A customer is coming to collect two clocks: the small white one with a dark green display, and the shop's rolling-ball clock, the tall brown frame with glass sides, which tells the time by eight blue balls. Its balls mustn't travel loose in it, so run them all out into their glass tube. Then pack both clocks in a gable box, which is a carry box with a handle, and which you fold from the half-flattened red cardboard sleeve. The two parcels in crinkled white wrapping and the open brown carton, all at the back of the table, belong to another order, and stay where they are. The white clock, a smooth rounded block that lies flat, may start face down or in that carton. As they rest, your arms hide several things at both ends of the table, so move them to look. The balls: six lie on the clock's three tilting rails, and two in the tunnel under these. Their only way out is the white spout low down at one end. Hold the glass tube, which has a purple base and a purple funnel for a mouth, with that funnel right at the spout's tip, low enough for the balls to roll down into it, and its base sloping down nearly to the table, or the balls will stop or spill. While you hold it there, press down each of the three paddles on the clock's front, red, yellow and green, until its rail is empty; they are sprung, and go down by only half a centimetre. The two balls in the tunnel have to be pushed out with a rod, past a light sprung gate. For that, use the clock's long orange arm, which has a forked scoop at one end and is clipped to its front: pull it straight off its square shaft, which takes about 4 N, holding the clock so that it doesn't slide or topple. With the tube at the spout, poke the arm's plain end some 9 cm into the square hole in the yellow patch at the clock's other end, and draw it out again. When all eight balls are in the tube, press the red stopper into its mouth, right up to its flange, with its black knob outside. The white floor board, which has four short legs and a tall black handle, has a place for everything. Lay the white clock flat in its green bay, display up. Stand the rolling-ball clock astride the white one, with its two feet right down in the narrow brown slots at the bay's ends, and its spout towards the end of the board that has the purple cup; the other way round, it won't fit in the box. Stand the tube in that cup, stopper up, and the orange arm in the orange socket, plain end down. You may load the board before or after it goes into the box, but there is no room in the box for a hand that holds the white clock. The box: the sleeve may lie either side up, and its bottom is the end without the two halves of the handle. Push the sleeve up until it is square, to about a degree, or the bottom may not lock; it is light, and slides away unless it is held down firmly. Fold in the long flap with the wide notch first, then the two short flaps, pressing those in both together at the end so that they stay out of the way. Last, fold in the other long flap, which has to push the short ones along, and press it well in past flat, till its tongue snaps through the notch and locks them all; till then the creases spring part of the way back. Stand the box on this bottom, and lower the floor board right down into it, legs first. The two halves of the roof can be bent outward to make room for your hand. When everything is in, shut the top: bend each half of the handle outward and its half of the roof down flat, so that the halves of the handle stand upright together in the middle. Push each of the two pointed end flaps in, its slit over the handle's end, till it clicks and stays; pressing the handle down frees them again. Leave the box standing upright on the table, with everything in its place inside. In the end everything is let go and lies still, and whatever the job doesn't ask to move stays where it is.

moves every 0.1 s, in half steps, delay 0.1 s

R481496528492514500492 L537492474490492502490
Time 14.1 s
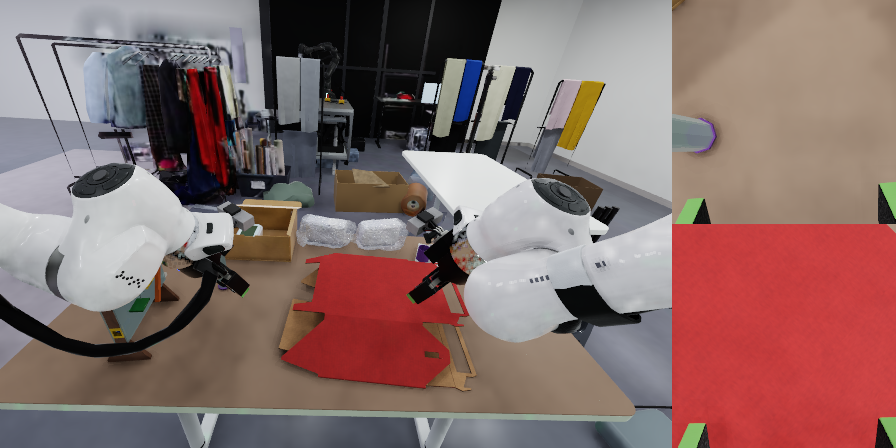C529 R554607373481586547576483563087e603496254 L449611374518587546585510448088e401498254

R461492557482526500492 L573486448480484504490
R447488579477530499486 L598476430475482505483
R451488578478530501493 L587474439477480505491
R457490568479532498486 L581488440477480505484
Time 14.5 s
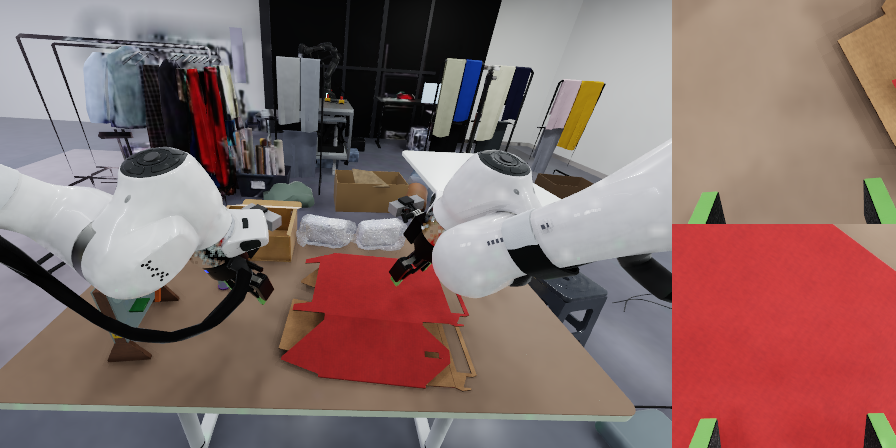C529 R546606384488591539586490550074e598497264 L463608364512593535590505456072e404498250

R453490569479532498492 L591492438477482505491
R452492573479532498487 L593502437477482505488
R454496573478530501494 L590508440476482503494
R454498571477530499491 L589516438476482503491
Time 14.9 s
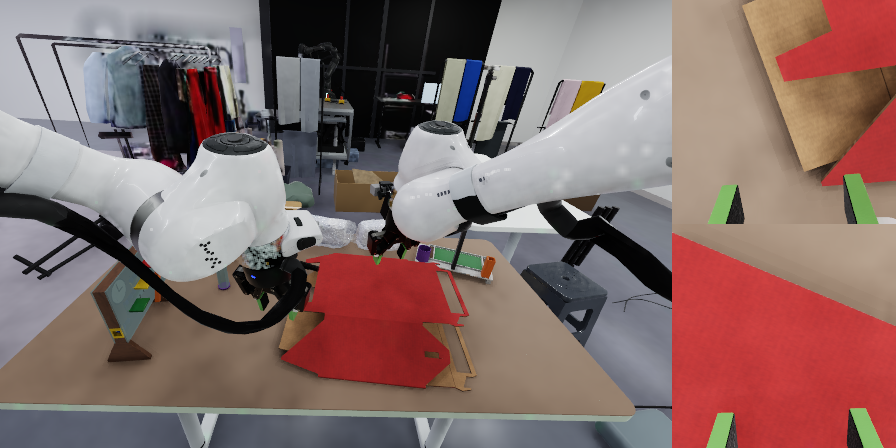C529 R537605397495596527595497529059e593502282 L481608351505598521595502468056e408498253

R452500571477530499500 L591516438476482503494
R452502571479532498492 L591516438477482505491
R452504573480532500495 L593516437477482505494
R457500566480528500492 L582514444478482505491
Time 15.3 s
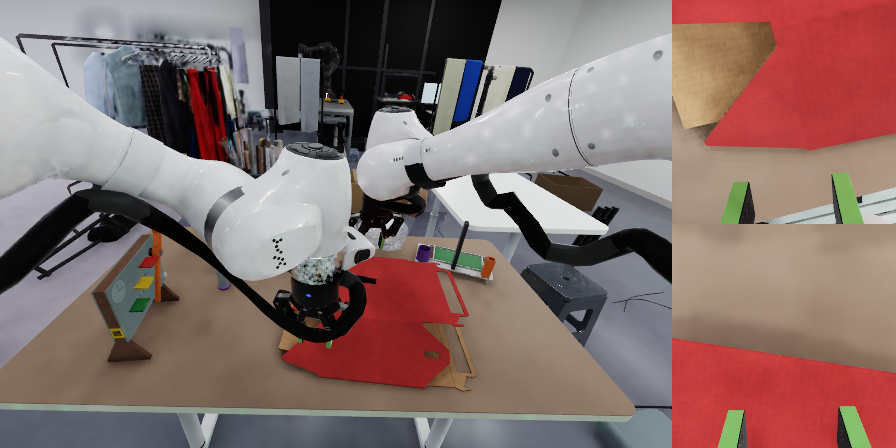C529 R527606411499599512600500507050e587514302 L500611337501600504598500481044e414499263

R461500559482524500500 L573512450480484504494
R474498540487516499500 L548506467486490503500
R483496524494510499500 L531504481492496502500
R493494508 L509500494
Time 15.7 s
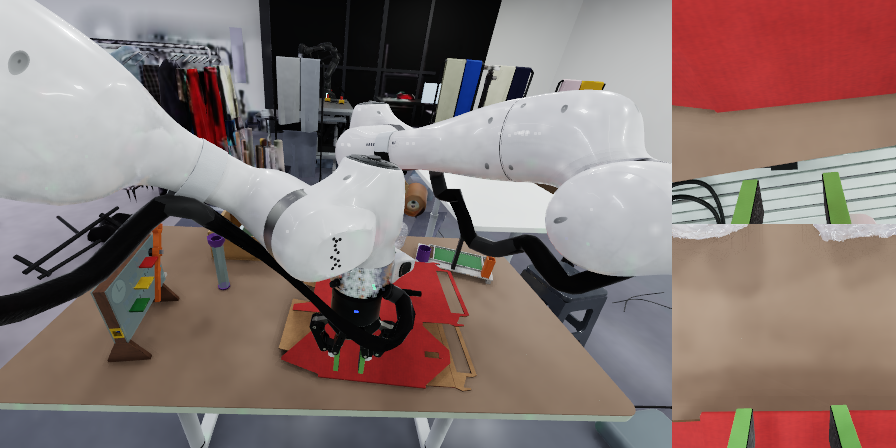C529 R521607421500600501600500492044e580530316 L513614328499600492600500490037e420502272

R500494502 L502500498
L502498498
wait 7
R500520500 L500532502
R500540500 L498562502
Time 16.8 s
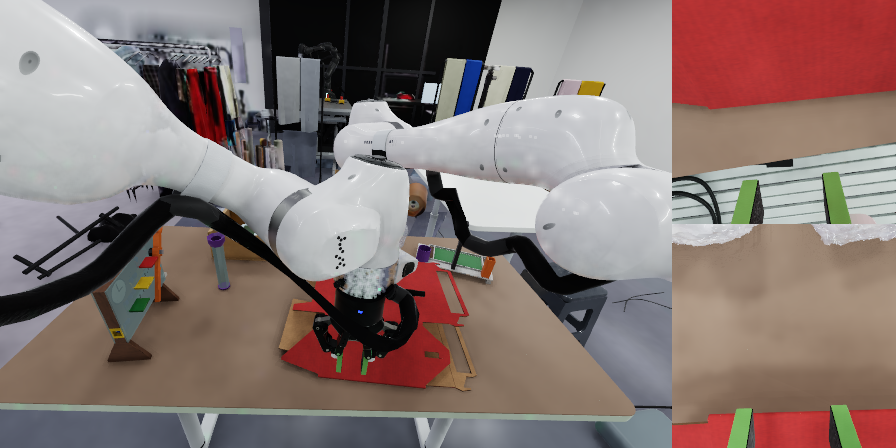C529 R520607422500600501600500491044e579532317 L514614328499600491600501491037e421502274

R498552500 L499588506
R498546500 L502584508
R498534498 L502552508
R498528498 L501530506
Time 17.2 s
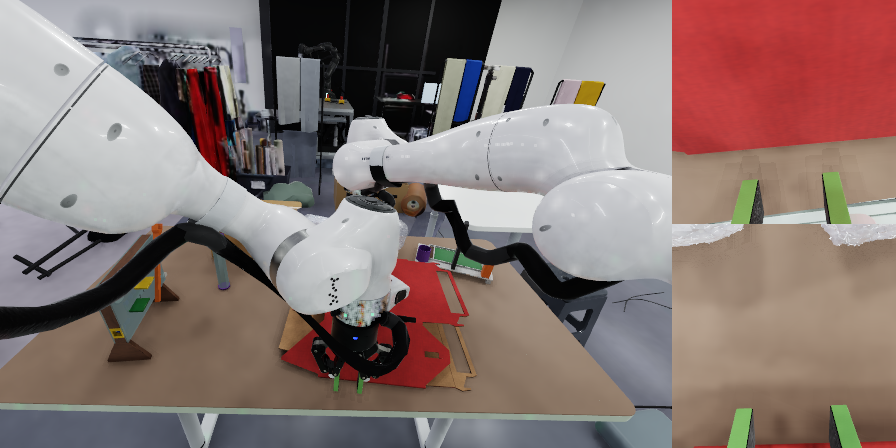C529 R520616421501600500600499491044e579533318 L513629328499600491600500491037e424505280

R498522498 L499512506
R500516498 L499512506
R499510496 L501510506
R499508496 L501508506
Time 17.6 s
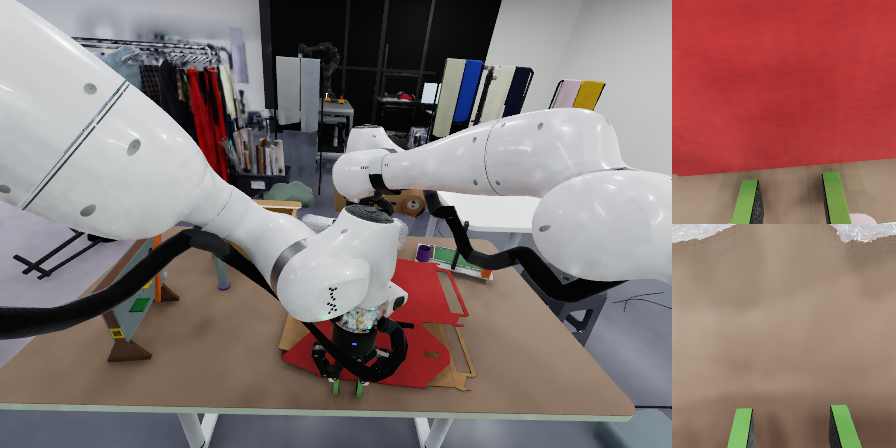C529 R520620421500600500600500491044e579533318 L513632329499600491600500491037e425506282

R498496490 L502506510
R499486484 L503506514
R502478479 L506506511502500500500
R504480481 L509506504504500499500
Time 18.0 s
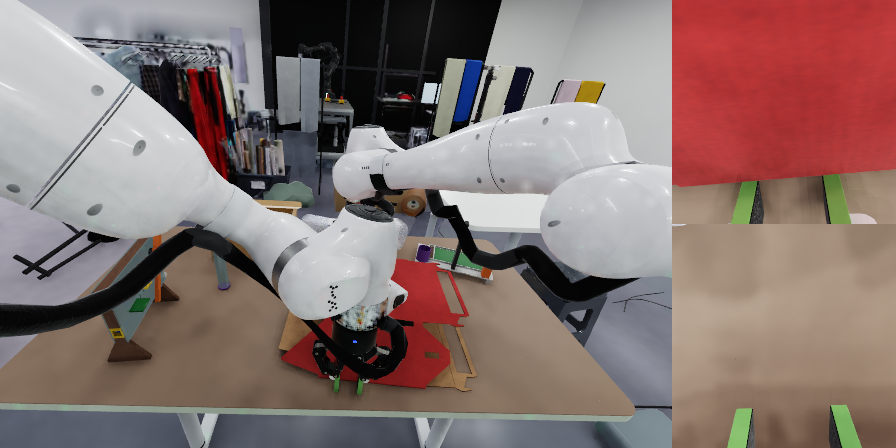C529 R520619419501600501600500491044e580530316 L514632330499600491600500491037e425506283

R513486477 L521508502506500499500
R519486475 L531508504508498498500
R531484473498498500500 L542508503508498498500
R537484474 L550508504508498500500
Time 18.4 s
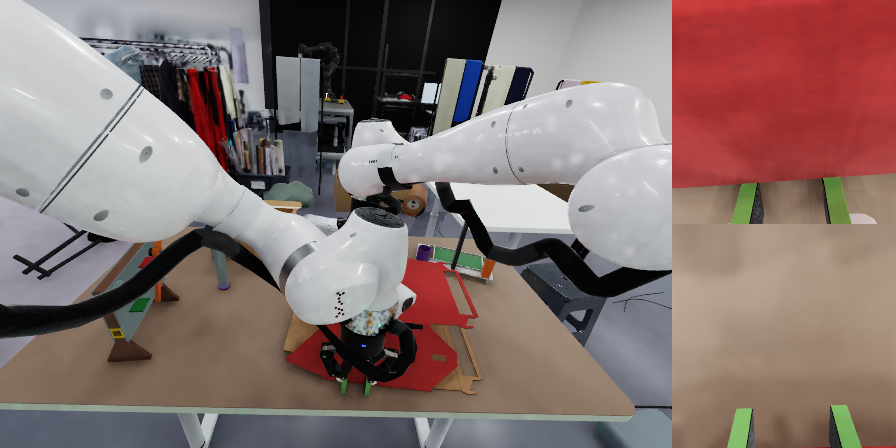C529 R524615415501600501600499491044e582525312 L518632329499600494600500491037e427507283

R500500500 L500500500500500500500
R500500500 L500500500
R495504503 L511502502
R513496495 L507504492
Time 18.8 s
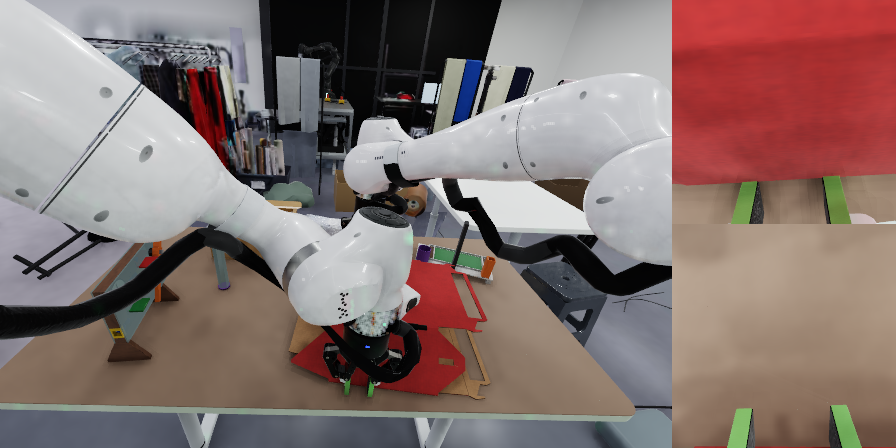C529 R526614413500600500600500492044e583522311 L519632328499600494600500492037e427507283

R502494502
R494504499 L499502504
R496504501 L499502504
L499502504
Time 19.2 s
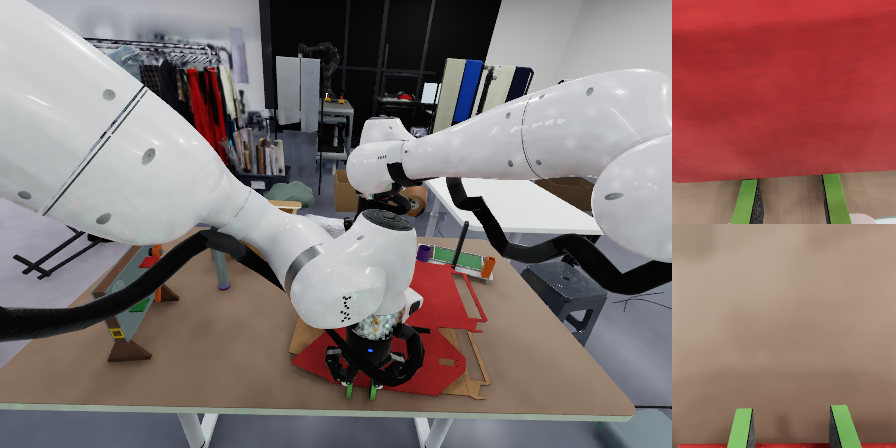C529 R527613413501600500600499492044e584521310 L519632328499600494600500492037e427507283

hold
hold
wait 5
R499502496500504500500 L498500502502502500500
R498506492502506500500 L499500504504506501500
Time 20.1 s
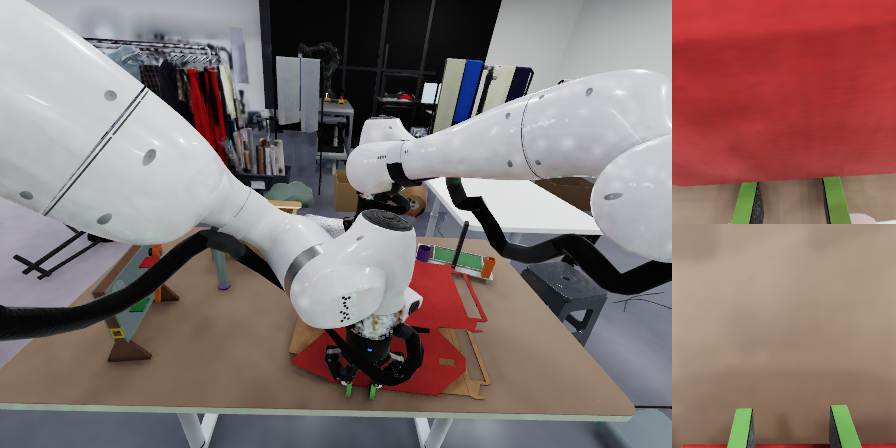C529 R527613413501600500600500491044e584521310 L519632328499600495600500491037e427507283

R499502486 L498500502506504501500
R502496479 L500500502
R507490476 L507500503506500499500
R512488479 L515500503508500498500
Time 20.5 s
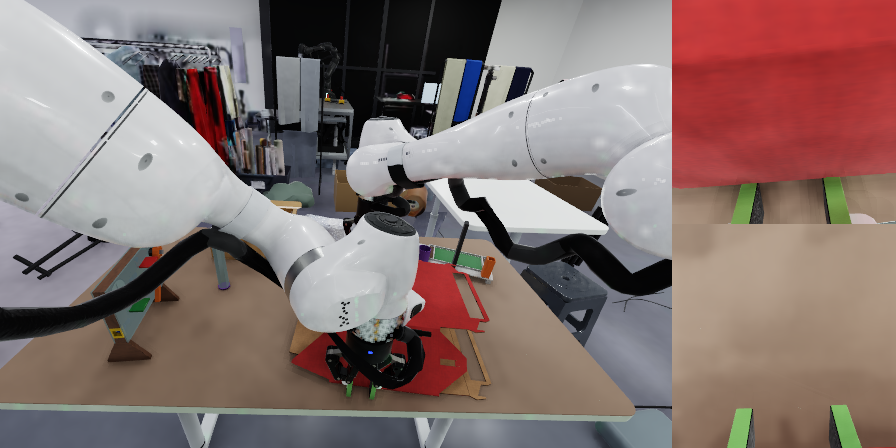C529 R527613411501600502599499489044e584519308 L519632328499600498599501489037e428507283

R520490477 L527500502510498498500
R524490479 L533500501508498498500
R530490477498496500500 L539502502508498500500
R534492477 L544502503508496500500
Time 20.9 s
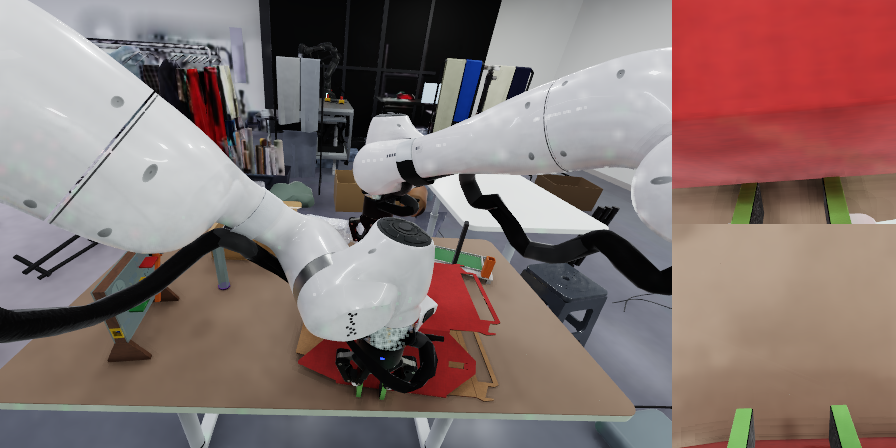C529 R531611408501600501599499489044e587516305 L525632328500600503599500490037e430508283

R540492475498496500500 L549502502510496500500
R544494476 L552500503510496500500
R546492476500496502500 L556500503510496500500
R548494476 L558500502511496502500
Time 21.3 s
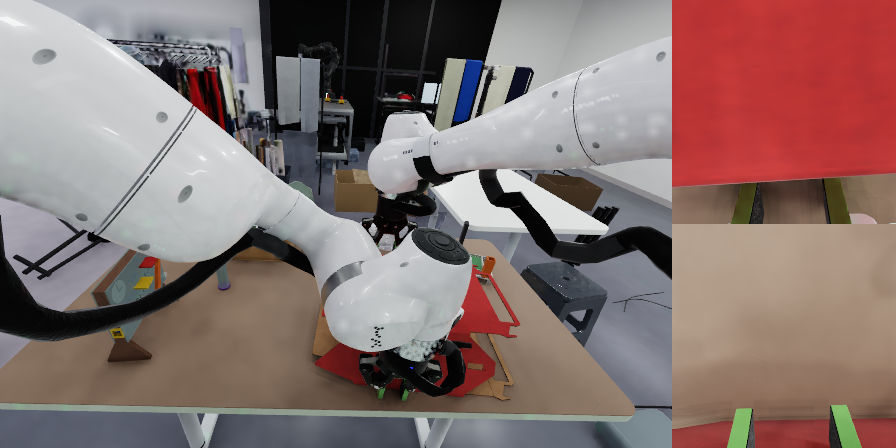C529 R539609405501600501600499492044e590511300 L535632328501599510600500492037e435511285

R550494475500496500500 L560500502511496502500
R550496475498494500500 L560498502513494501500
R548496476 L558498502512496499500
R548496476500496502500 L556498503512496499500
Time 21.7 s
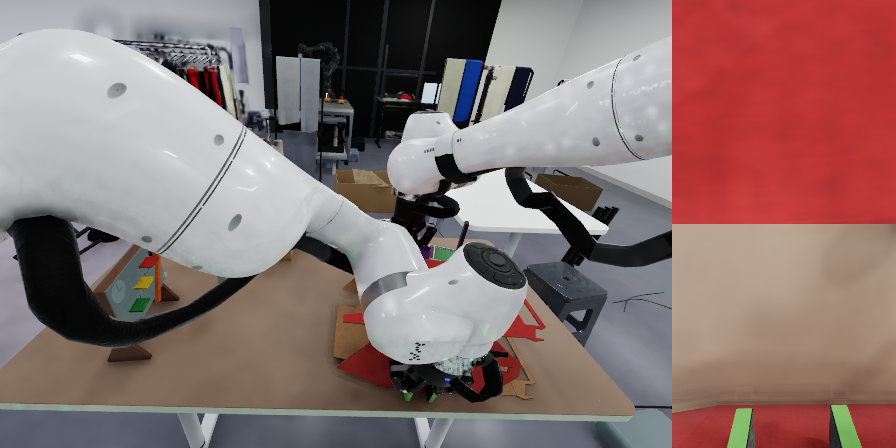C529 R549607401501600501600499495044e593507294 L548632327501598518600500495037e443516286

R546496474 L554498503512496499500
R541498473500496500500 L552498503513496501500
R539500473 L546498503513496501500
R538498476498496500500 L542496503513496501500
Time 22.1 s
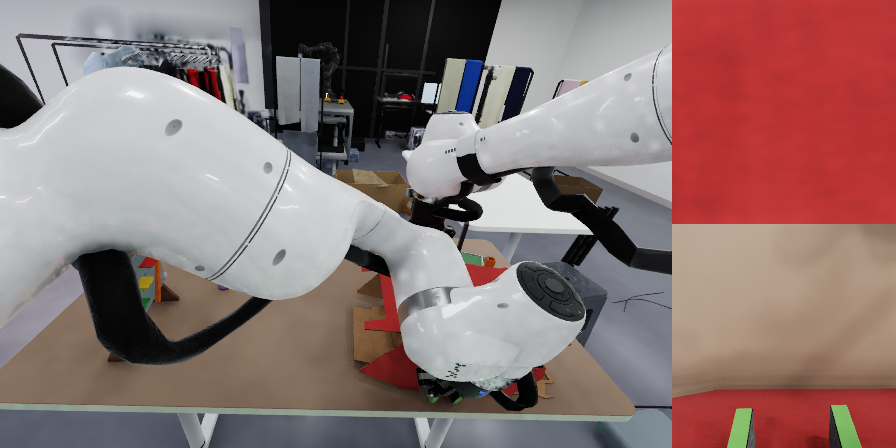C529 R558607397501600502600499497044e596503288 L558632327501597526600500498037e450521285

R532498475 L533496503515496501500
R525498474 L529496502515498501500
R517500474 L521498502515498501500
R513502475 L515496503515498501500
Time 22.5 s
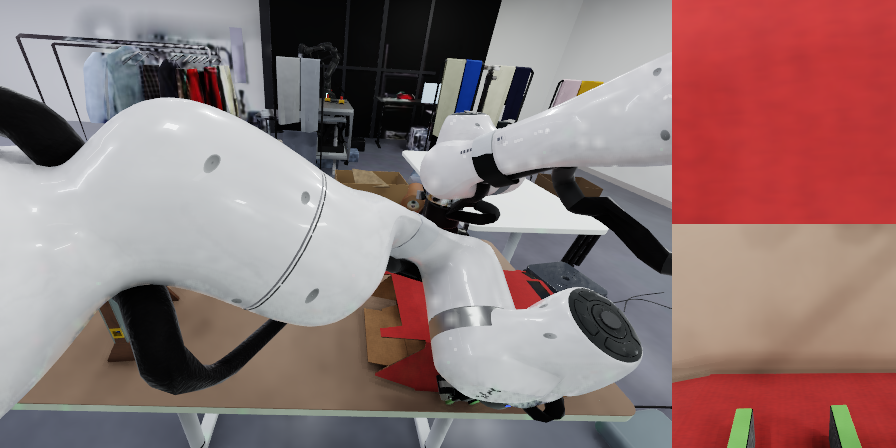C529 R564606393501600501600499498044e598501284 L565632327500594534600500499037e455525283

R507502484 L505496505508498500500
R503502493 L501496504
L497498507
hold
